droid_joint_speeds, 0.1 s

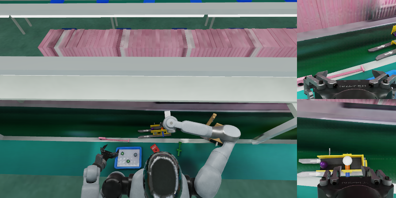R joints 17 54 -58 115 151 -17 84, 467 -64 222, 39 4 -92, 9 -100 0, 47. L joints 130 -70 -75 -137 -27 30 31, 300 343 171, 78 -21 -59, -28 -96 -4, 102. Camera -81 37 1383, 57 3 -82, 2 -100 -2

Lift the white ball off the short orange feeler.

[0.39, 0.07, -0.37, -0.14, 0.32, 0.06, -0.28, 0.55, 0.00, 0.00, 0.00, 0.00, 0.00, 0.00, 0.00, 0.00]
